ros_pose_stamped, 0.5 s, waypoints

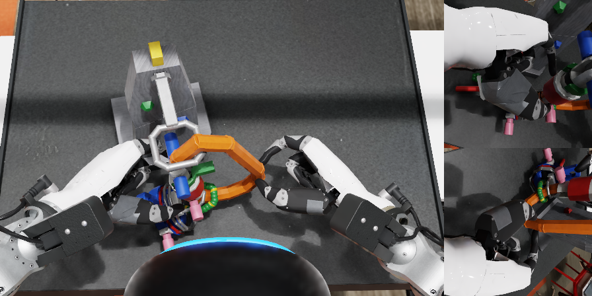R 310 -58 114, 12 93 -34, 99 -11 5, 17, tips 5 85 181, -5 120 178, -14 82 116, -32 84 115, -51 89 116. L 289 47 126, 2 -89 -45, -100 0 -4, 46, tips -3 -66 185, -12 -130 181, -21 -81 116, -38 -83 114, -56 -87 113. Camera 2 17 861, 42 -3 -91, -1 -100 3
right_pose: {position: {x: 0.3105, y: -0.0578, z: 0.1139}, orientation: {x: -0.600, y: -0.556, z: -0.442, w: 0.368}}
right_gripper: {position: 0.0169}
right_thumb: {thumb_x: 0.0050, thumb_y: 0.0854, thumb_z: 0.1806}
right_index: {index_x: -0.0053, index_y: 0.1196, index_z: 0.1780}
right_middle: {middle_x: -0.0145, middle_y: 0.0816, middle_z: 0.1160}
right_ring: {ring_x: -0.0320, ring_y: 0.0837, ring_z: 0.1150}
right_little: {little_x: -0.0506, little_y: 0.0886, little_z: 0.1161}
left_pose: {position: {x: 0.2892, y: 0.0466, z: 0.1256}, orientation: {x: 0.595, y: -0.608, z: 0.385, w: 0.357}}
left_gripper: {position: 0.0465}
left_thumb: {thumb_x: -0.0031, thumb_y: -0.0657, thumb_z: 0.1853}
left_index: {index_x: -0.0118, index_y: -0.1303, index_z: 0.1806}
left_middle: {middle_x: -0.0209, middle_y: -0.0811, middle_z: 0.1159}
left_ring: {ring_x: -0.0377, ring_y: -0.0826, ring_z: 0.1137}
left_little: {little_x: -0.0557, little_y: -0.0872, little_z: 0.1127}

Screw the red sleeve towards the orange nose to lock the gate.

right_pose: {position: {x: 0.3099, y: -0.0584, z: 0.1133}, orientation: {x: -0.601, y: -0.557, z: -0.436, w: 0.372}}
right_gripper: {position: 0.0000}
right_thumb: {thumb_x: 0.0051, thumb_y: 0.0846, thumb_z: 0.1808}
right_index: {index_x: -0.0053, index_y: 0.1187, index_z: 0.1777}
right_middle: {middle_x: -0.0144, middle_y: 0.0817, middle_z: 0.1157}
left_pose: {position: {x: 0.2870, y: 0.0402, z: 0.1379}, orientation: {x: 0.700, y: -0.466, z: 0.450, w: 0.301}}
left_gripper: {position: 0.0543}
left_thumb: {thumb_x: -0.0031, thumb_y: -0.0658, thumb_z: 0.1853}
left_index: {index_x: -0.0119, index_y: -0.1295, index_z: 0.1804}
